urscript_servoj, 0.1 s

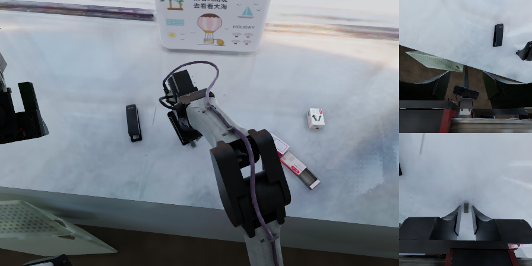R joints 28 128 96 -39 -1 -6, 411 -5 17, 27 18 -95, 57 -82 1, 27. L joints 18 73 84 -67 0 0, 265 316 267, 52 17 -83, 30 -95 0, 86. Camera 35 -72 770, 47 5 -88, 11 -99 0
servoj([0.4959, 2.2375, 1.6764, -0.6793, -0.0225, -0.1051]) # right
rq_move(175) # right
servoj([0.3118, 1.2772, 1.4688, -1.1761, -0.0022, 0.0054]) # left
rq_move(2) # left

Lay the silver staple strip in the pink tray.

servoj([0.4930, 2.2335, 1.6641, -0.6755, -0.0350, -0.1038]) # right
rq_move(179) # right
rq_move(0) # left
